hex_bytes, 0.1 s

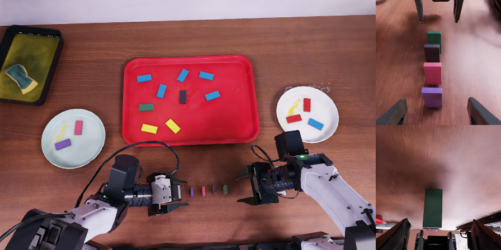R 139 850 148, -67 74 -7, 13 3 -99, 51. L -12 849 136, 89 44 10, 9 2 -100, 53. Camera 902, 0 93 36, 100 0 0

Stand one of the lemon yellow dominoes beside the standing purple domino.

8217E87C278180173485280D7C77E0826784844817
